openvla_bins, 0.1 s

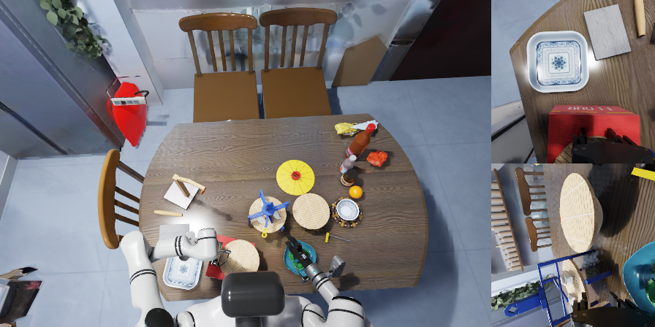R 181 321 1189, -48 -56 68, 3 76 65, 42. L -109 364 1147, 1 41 91, 22 -89 40, 42. Camera 1302, -2 -41 -91

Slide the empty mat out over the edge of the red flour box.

133 129 126 113 124 125 168 127 126 125 128 127 128 167
